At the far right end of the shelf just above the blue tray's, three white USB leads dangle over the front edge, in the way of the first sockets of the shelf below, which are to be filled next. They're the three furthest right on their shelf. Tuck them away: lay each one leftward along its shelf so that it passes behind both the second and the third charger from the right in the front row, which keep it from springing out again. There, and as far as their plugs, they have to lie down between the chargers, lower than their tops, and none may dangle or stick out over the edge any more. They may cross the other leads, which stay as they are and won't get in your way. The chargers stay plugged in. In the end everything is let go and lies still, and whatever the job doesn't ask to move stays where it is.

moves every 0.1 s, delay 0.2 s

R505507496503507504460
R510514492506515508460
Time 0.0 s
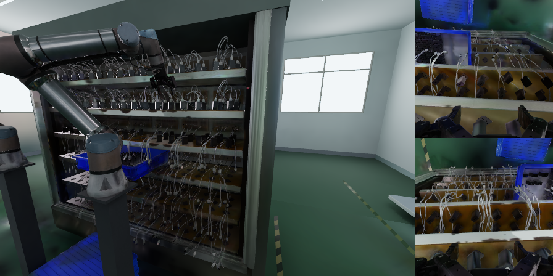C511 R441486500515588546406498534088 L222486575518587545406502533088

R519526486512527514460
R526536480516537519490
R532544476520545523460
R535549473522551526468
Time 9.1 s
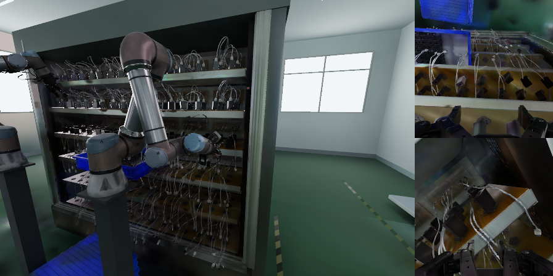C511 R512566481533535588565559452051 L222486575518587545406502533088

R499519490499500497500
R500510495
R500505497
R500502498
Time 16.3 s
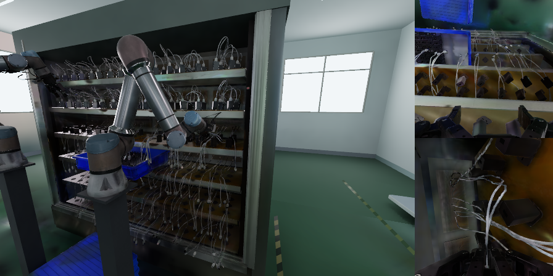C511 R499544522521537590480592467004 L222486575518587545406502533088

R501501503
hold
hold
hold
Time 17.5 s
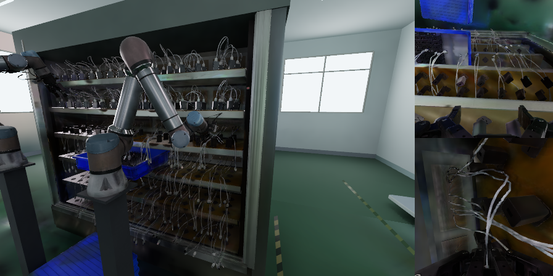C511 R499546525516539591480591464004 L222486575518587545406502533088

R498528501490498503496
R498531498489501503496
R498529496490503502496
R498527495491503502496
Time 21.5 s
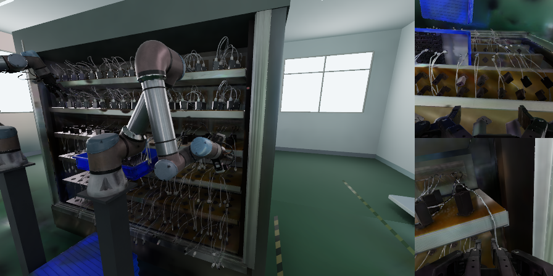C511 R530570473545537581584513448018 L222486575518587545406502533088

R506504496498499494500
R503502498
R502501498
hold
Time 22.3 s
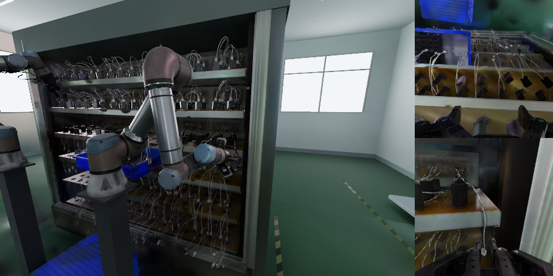C511 R534572471547534581587498451018 L222486575518587545406502533088

hold
R502502506500500501507
R506504512500500500507
R511508521500499500507
R515512529500499500507
R518515534
R520517537
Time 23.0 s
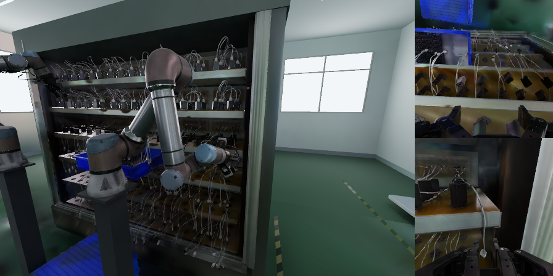C511 R535573473547534581587498451024 L222486575518587545406502533088

R519516535
R517515532
R512511523
R508507515
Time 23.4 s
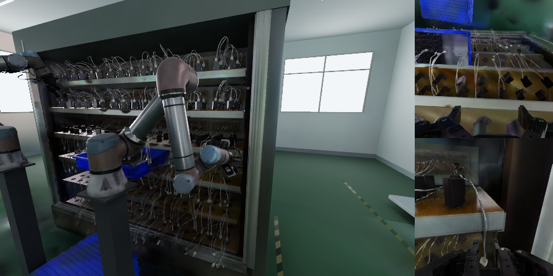C511 R540577482546534582587498451025 L222486575518587545406502533088

R504504509
R502502505
R501501502
hold
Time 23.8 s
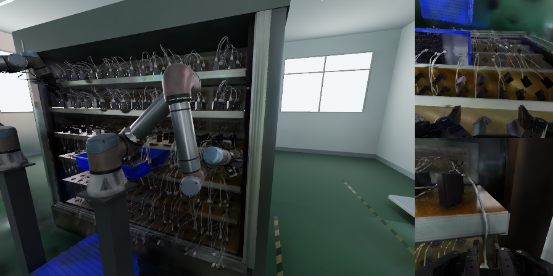C511 R542579485546534582587498451025 L222486575518587545406502533088

hold
hold
hold
R500500500500500500475
R500500500500500500475
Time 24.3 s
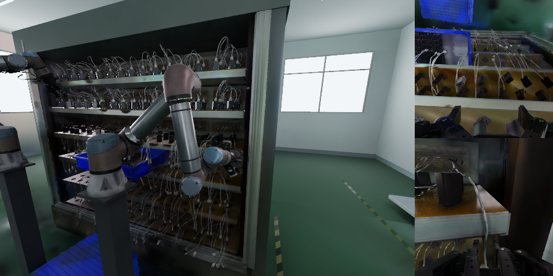C511 R542579486546534582587498451025 L222486575518587545406502533088

R500500500500500500475
hold
R498499496500500500488
R496499491
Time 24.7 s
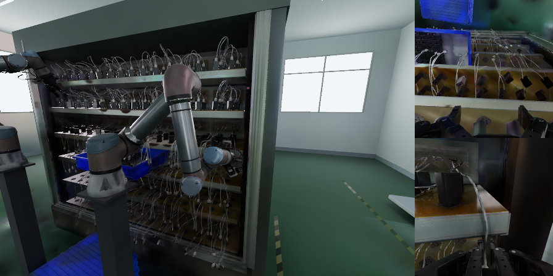C511 R542579486546534582587498451003 L222486575518587545406502533088

R493490487503501506500
R492480483506502511500
R492463484511503522497
R492449485515504530497
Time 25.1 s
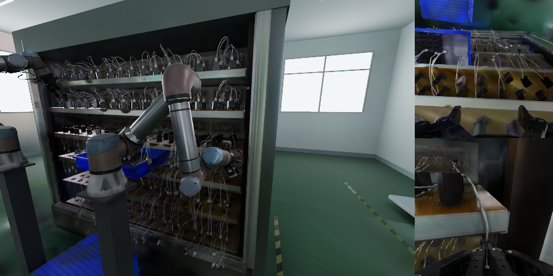C511 R542579484546535582587500451003 L222486575518587545406502533088

R490438489519506541497
R487430493522507548497
R480428497523508555497
R474427501523508560497
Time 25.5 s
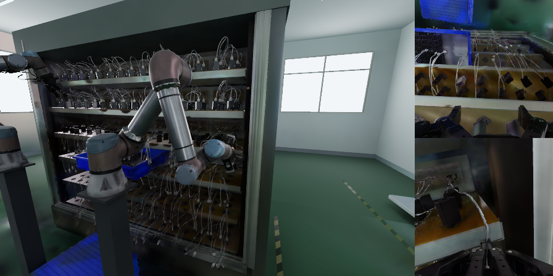C511 R540566481539535585581530450003 L222486575518587545406502533088

R463434507521508564497
R453441512519507566497
R440453520516505566497
R430463527514504565497
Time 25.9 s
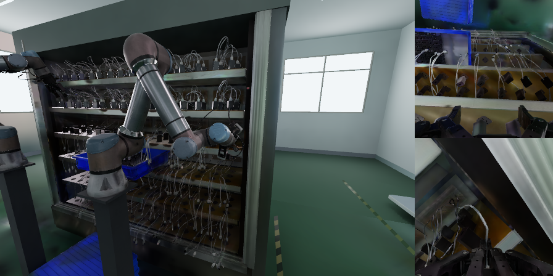C511 R533550481527536589552573455003 L222486575518587545406502533088

R423475535512503557497
R419484541509503549497
R419493546506504538497
R419500550504504529497
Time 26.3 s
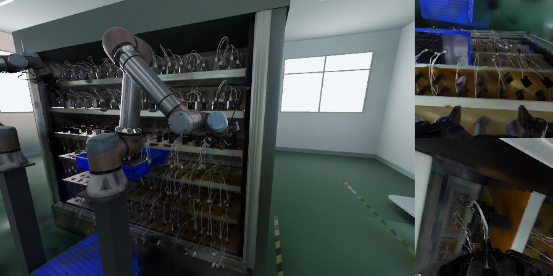C511 R517542488511535593507593464003 L222486575518587545406502533088

R430504553503504521497
R440506555502504515497
R462507558501503510497
R479507560500502507497
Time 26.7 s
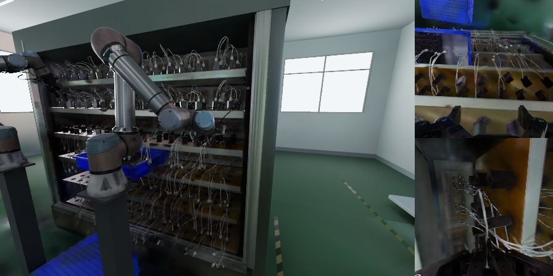C511 R501542498506535594485593466003 L222486575518587545406502533088

R496506560499502504497
R507506560498501503497
R512505554
R515504548497500501497
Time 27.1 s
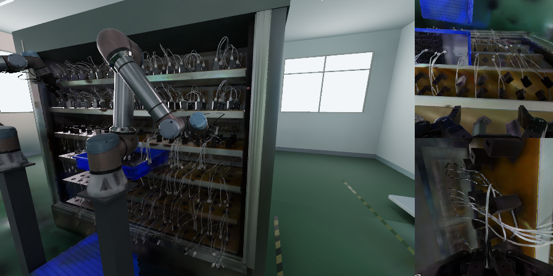C511 R495544514505535593478592466003 L222486575518587545406502533088

R511502534
R508501522
R504500512
R502500506
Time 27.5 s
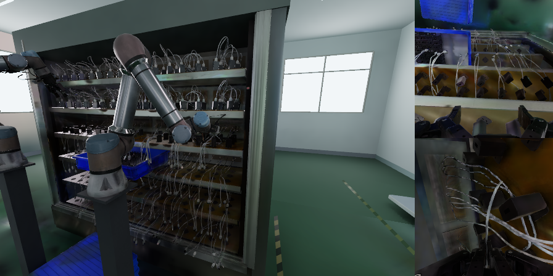C511 R498545524505537593477591465003 L222486575518587545406502533088

R501500503
hold
hold
hold
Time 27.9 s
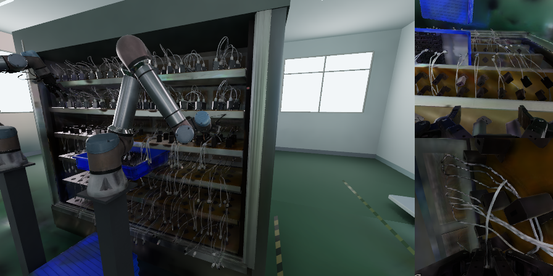C511 R498545526505538592477590464003 L222486575518587545406502533088

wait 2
R500505499498500500497
R500511499496500500497
R500519499493500500497
R500526499491500500497
R499530498489500500497
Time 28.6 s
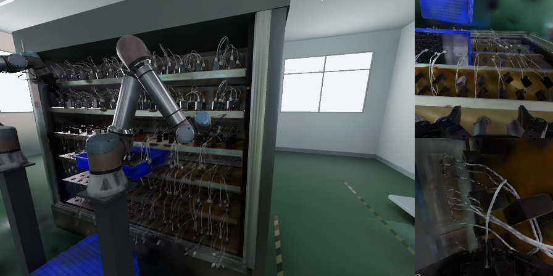C511 R498546526505540592477590462003 L222486575518587545406502533088

R499533498488500501497
R499530498489500501497
R499527498490500501497
R499519498493500500497
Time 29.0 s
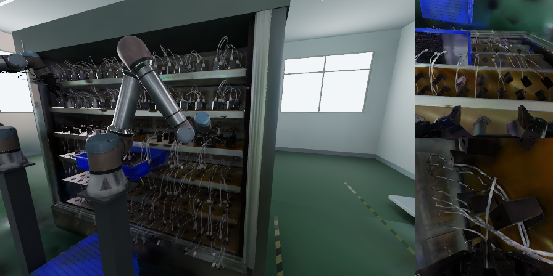C511 R498554525505548588477586454003 L222486575518587545406502533088

R499513499496500500497
R499507499
R500504499
hold
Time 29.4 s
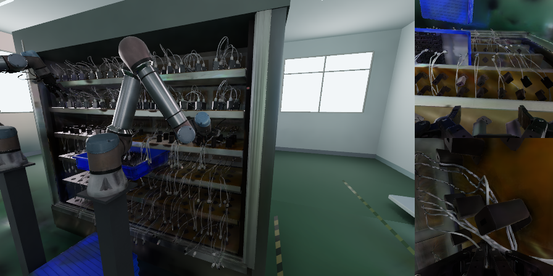C511 R498558525505552585476583450003 L222486575518587545406502533088

hold
hold
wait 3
R500499499500500500514
R499499499500500500514
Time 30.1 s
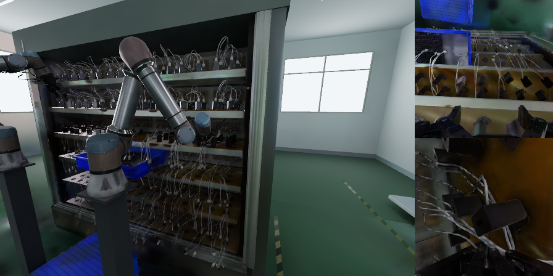C511 R498559525505553585477583450003 L222486575518587545406502533088

R499499495500500500514
R499499491500500500514
R499497481
R498495473
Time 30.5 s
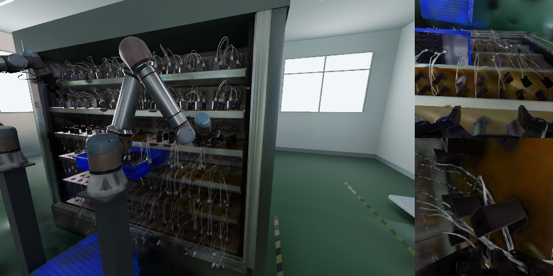C511 R498559524505553585476583450015 L222486575518587545406502533088

R497491462
R496488454
R494485449499498494500
R493483447499497489500
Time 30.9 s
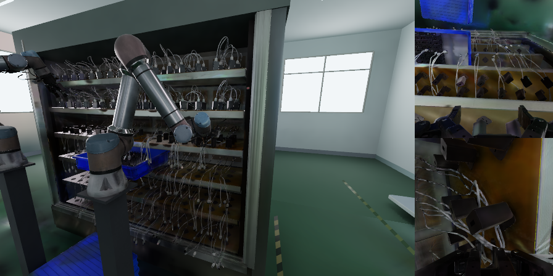C511 R498558518505553585476583449017 L222486575518587545406502533088

R489484450498494476500
R487486454498491465500
R484489459497487453500
R483491463496484446500
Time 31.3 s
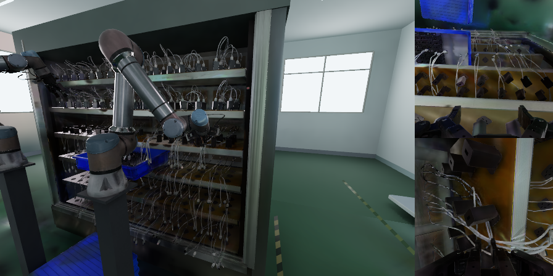C511 R496554504509553584489585448017 L222486575518587545406502533088

R483494468493481441500
R484496471492479439500
R485498475489477439500
R486500477487476439500
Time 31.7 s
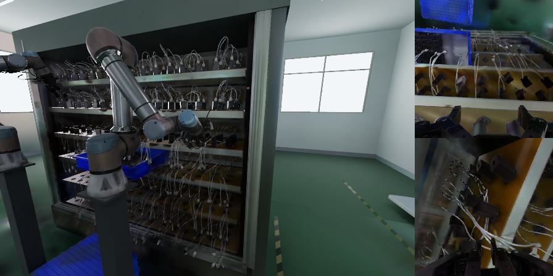C511 R492552496520549585533578447017 L222486575518587545406502533088

R488501480486475440500
R488502481486475441500
R490502484487478448500
R491502486489481454500
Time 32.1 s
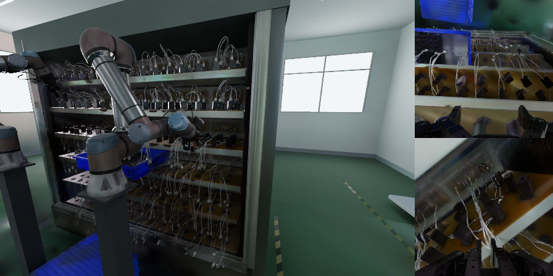C511 R489552490527546585576544452017 L222486575518587545406502533088

R494501490492486468500
R496501494495491479500
R498500497497495489500
R499500499498498494500
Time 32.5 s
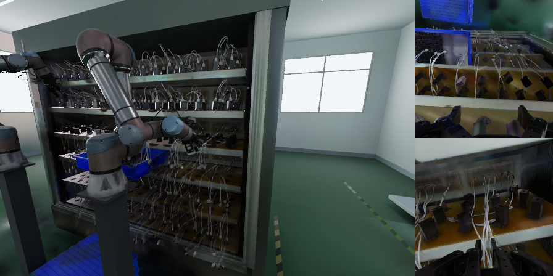C511 R487553487530543585592511462017 L222486575518587545406502533088

hold
hold
hold
hold
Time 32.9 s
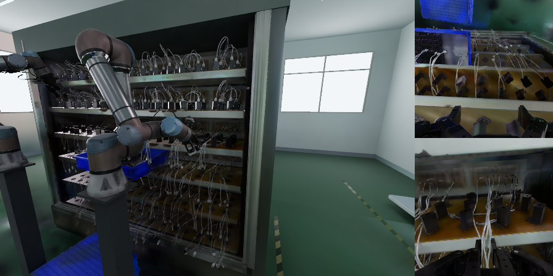C511 R487553487531542585593506464017 L222486575518587545406502533088

hold
hold
R491499504500499500500
R482499508499499499500
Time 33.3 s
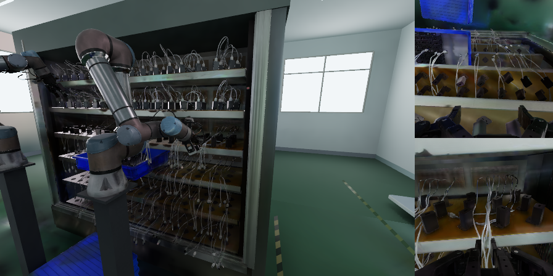C511 R487553487531543585593505464017 L222486575518587545406502533088

R468498515498498497500
R456497521497497496500
R447496525496496495500
R442496527495496494500
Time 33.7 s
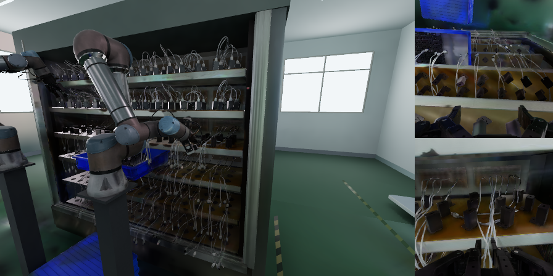C511 R483553488531543585593504464017 L222486575518587545406502533088

R446497525495496494500
R451497523496497494500
R465498516497498496500
R477499510498499498500
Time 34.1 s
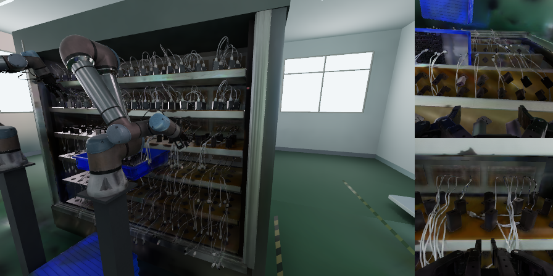C511 R469551495530545584595497468017 L222486575518587545406502533088

R487500506
R494500503
R497500501
hold
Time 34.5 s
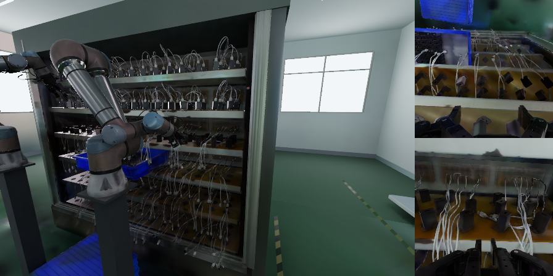C511 R463551497530546584595495468017 L222486575518587545406502533088

hold
hold
hold
hold
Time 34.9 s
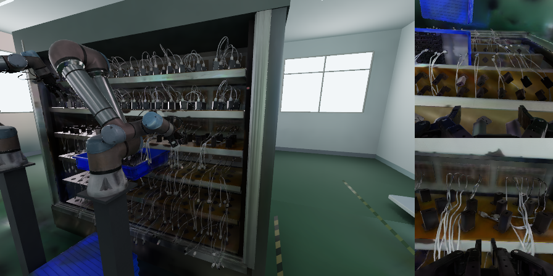C511 R463551498530546584595495469017 L222486575518587545406502533088

hold
R507499500503504506500
R513498499506508514500
R524497498510515525500
R532496498513521535500
